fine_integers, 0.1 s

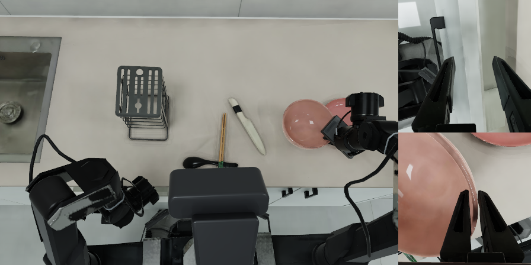R 287 -340 100, 28 5 -96, -66 -71 -23, 6. L 157 266 -3, 30 33 -89, 95 -14 27, 37. Camera 28 32 939, 33 -2 -94, -3 -100 1
28733,-34019,10037,-27453,11141,-3652,605,15732,26568,-313,-22288,-20353,-7076,3672

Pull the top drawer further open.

28868,-34210,10287,-27335,11239,-3731,0,15728,26572,-310,-22280,-20352,-7060,3649
